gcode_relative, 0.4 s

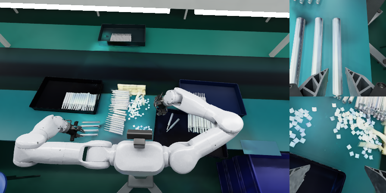R 369 -101 158, 15 39 -91, 94 22 25, 81. L 195 440 21, 2 -46 -89, -100 -5 1, 26. Camera -124 -16 1130, 52 0 -85, 3 -100 2

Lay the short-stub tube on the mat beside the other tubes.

T1 G91 G1 X0.0 Y0.0 Z0.0 A0.0 B0.0 C0.0 S82.6
T2 G91 G1 X3.3 Y12.8 Z65.9 A0.4 B-4.1 C-0.2 S67.5
